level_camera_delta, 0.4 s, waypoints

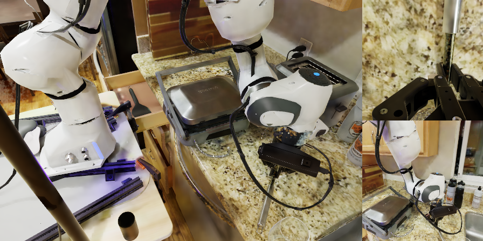R 288 610 423, 2 100 -2, -89 2 45, 12. Camera 664, 0 68 73, 100 0 0

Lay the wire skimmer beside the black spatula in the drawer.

R461411514501499502488
